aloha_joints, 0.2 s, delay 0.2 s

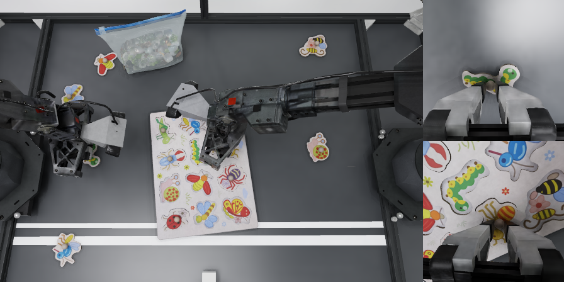R joints -11 29 7 1 57 19, 69 -35 20, -1 1 -100, 87 -49 -1, 11. L joints 17 -6 59 0 39 20, 58 278 16, -1 4 -100, -100 5 1, 11. Camera -130 -13 704, 29 1 -96, 0 -100 -1
[0.297, -0.110, 1.036, -0.003, 0.689, 0.349, 0.19, -0.185, 0.500, 0.118, 0.012, 0.988, 0.338, 0.19]

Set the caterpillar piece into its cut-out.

[0.298, -0.106, 1.043, -0.009, 0.687, 0.355, 0.00, -0.184, 0.487, 0.101, 0.009, 1.001, 0.341, 0.45]
